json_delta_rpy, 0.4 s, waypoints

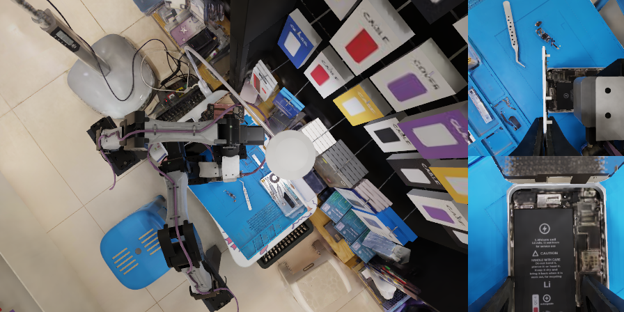R 231 27 25, 39 -26 -88, -51 -86 2, 49. L 312 -6 151, -27 -38 -89, -86 50 5, 2. Camera 306 -35 1195, 3 4 -100, 82 -58 0

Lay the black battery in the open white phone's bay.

{"right": {"position": {"x": 0.1, "y": 1.9, "z": 1.4}, "rotation": {"roll": 0.6, "pitch": 0.3, "yaw": 0.0}, "grip": 0.60}, "left": {"position": {"x": 0.2, "y": -0.2, "z": 0.0}, "grip": 0.01}}
